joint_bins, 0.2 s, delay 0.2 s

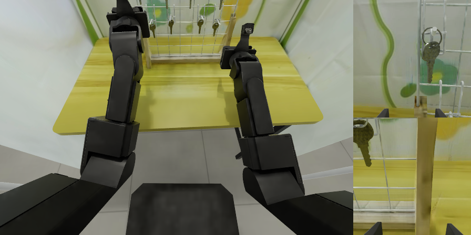R joints -22 2 7 -89 -3 -6 34, 709 -175 125, 97 2 -24, 1 -100 -1, 48. L joints 29 1 -12 95 -5 16 -35, 714 163 253, 100 10 1, 10 -100 -1, 33. Torso joints 100. Base. Camera 217 23 465, 50 1 -87, 1 -100 -1

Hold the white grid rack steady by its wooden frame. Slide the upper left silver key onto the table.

118 128 128 147 127 129 122 103 142 130 119 106 126 149 131 101 128 128 128 128
